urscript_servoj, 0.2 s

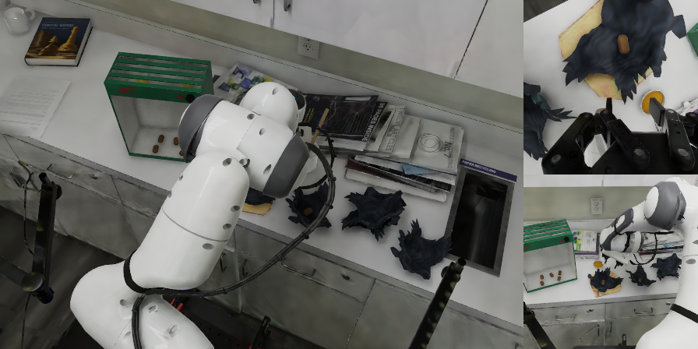R joints -9 49 17 -104 -1 159 24, 657 122 88, 10 23 -97, 38 89 25, 56. Camera -135 -285 1227, 52 28 -80, 47 -88 0
servoj([-0.1503, 0.8583, 0.2912, -1.8127, -0.0152, 2.7703, 0.4243])
rq_move(92)

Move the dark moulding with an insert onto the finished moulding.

servoj([-0.1431, 0.8475, 0.2859, -1.8213, -0.0172, 2.7710, 0.4359])
rq_move(91)
